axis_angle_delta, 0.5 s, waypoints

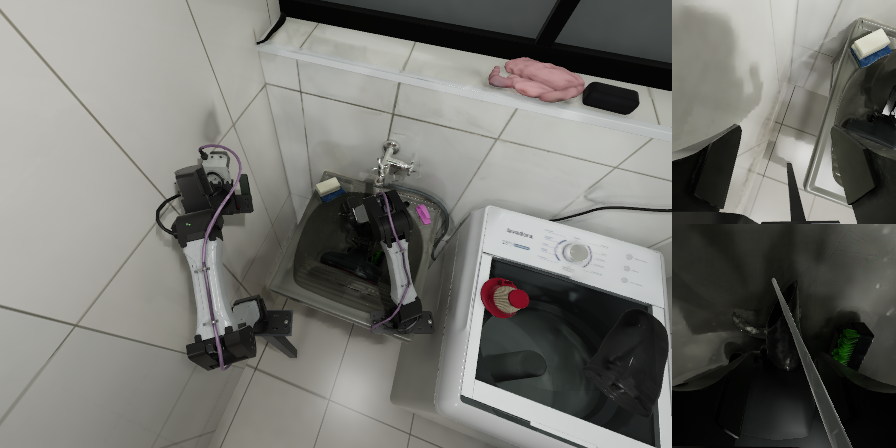R 342 -135 -113, 19 -25 -95, -38 -91 17, 62. L 278 270 318, 85 -2 -53, -1 -100 1, 87. Camera -192 -15 985, 50 0 -87, 0 -100 0

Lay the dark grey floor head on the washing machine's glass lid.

right position: 0.5 -0.4 -2.4; rotation: 0.96 0.25 -0.15 1.9; gripper: 6.2
left position: 0.0 0.0 0.0; rotation: 0.07 -0.76 -0.64 0.1
